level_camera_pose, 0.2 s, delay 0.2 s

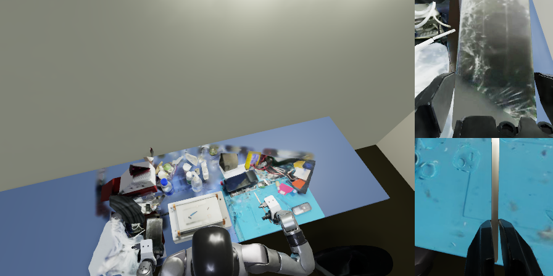R 262 1079 297, -22 91 34, 90 5 44, 6. L -264 1090 168, -4 70 71, 100 -1 6, 72. Camera 1150, -2 82 56, 100 2 0
R565770324478591534590505544006 L434773292496570571600499506072

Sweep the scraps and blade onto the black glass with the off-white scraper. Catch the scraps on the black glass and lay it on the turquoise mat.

R559767325469589534584509554000 L432768296505567574600499493060
